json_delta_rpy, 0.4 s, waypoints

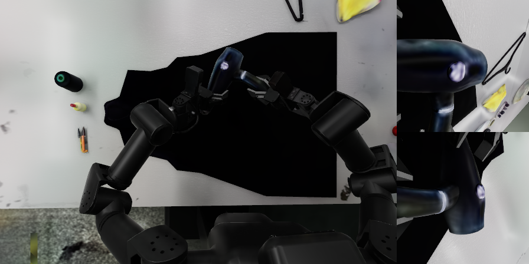R 453 -67 186, 42 52 -74, 83 -54 9, 44. L 454 70 159, 54 -62 -57, -45 -78 43, 104. Camera 287 202 968, 0 -9 -100, 2 -100 9

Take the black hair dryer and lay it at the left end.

{"right": {"position": {"x": 0.2, "y": -0.1, "z": 0.2}, "rotation": {"roll": 0.0, "pitch": 0.0, "yaw": 0.1}, "grip": 0.00}, "left": {"position": {"x": 13.5, "y": -14.5, "z": -12.8}, "rotation": {"roll": -0.2, "pitch": 0.0, "yaw": 0.1}}}
